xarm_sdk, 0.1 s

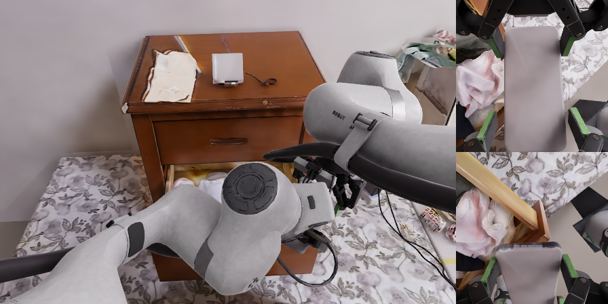R 343 -183 340, -19 15 -97, -64 -77 0, 76. L 277 -128 343, 41 -32 -85, -62 -78 0, 86. Camera -127 -1 942, 73 3 -68, 2 -100 -1
right.set_servo_cartesian([342.7, -182.9, 339.6, 179.7, 14.0, -39.8])
right.set_gripper_position(759)
left.set_servo_cartesian([276.7, -128.0, 342.9, 179.9, -31.3, -38.4])
left.set_gripper_position(850)

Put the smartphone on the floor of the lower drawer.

right.set_servo_cartesian([342.8, -182.8, 339.7, 179.8, 14.0, -39.9])
right.set_gripper_position(353)
left.set_servo_cartesian([276.3, -127.9, 342.6, 179.9, -31.1, -38.4])
left.set_gripper_position(810)
